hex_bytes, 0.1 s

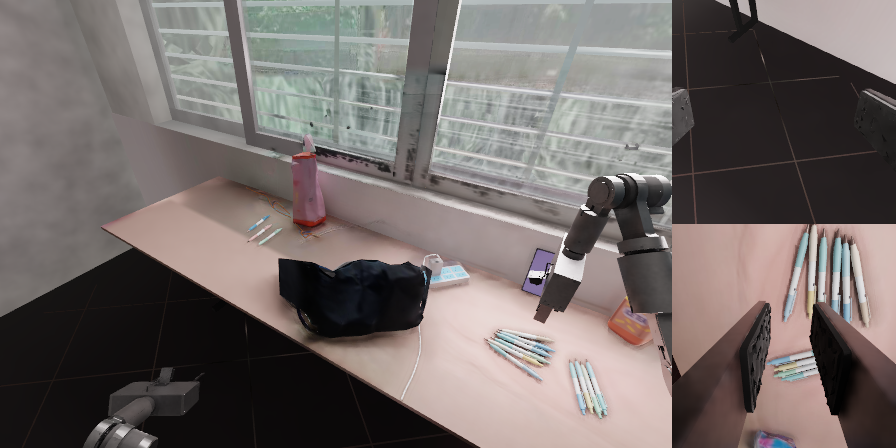R 475 583 503, 0 100 0, 61 0 80, 21. L -424 838 495, -1 67 75, 100 1 1, 94. Base. Head 0 34. Camera 791, 0 55 83, 100 0 0

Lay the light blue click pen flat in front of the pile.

800800800800800800C5F80080080080080080000A83B80181A800800
